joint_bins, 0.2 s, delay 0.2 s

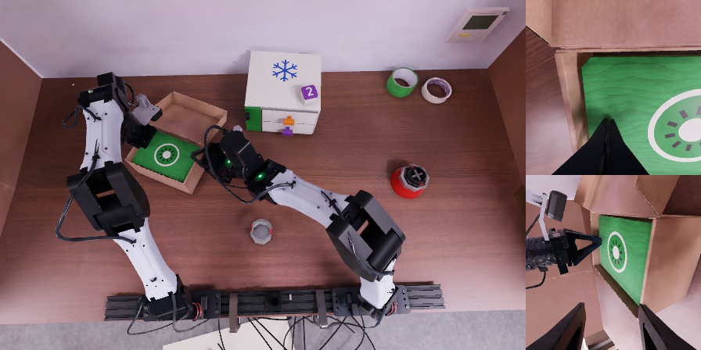R joints 45 115 78 8 -18 80, 360 195 157, 36 81 -47, -18 -43 -89, 45. L joints 15 130 118 -74 3 40, 444 370 98, 8 -3 -100, -41 -91 -1, 0. Camera 29 34 894, 36 -1 -93, -2 -100 0

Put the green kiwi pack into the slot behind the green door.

128 128 128 128 128 128 121 128 128 125 131 128 128 0
